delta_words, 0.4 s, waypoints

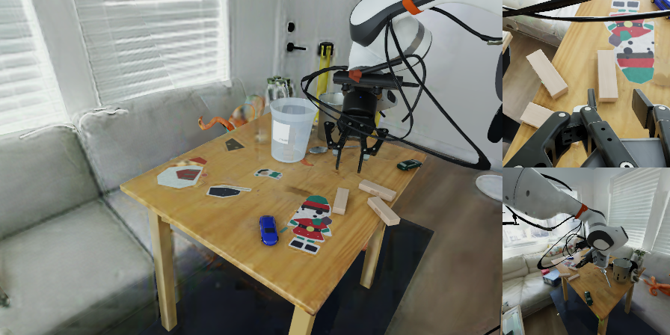R 213 359 601, -24 67 -70, -94 2 34, 43. Camera 420, 0 52 85, 100 0 0

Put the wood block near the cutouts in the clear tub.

R left 12 down 43 near 30 cw 1 tipleft 1 close 1
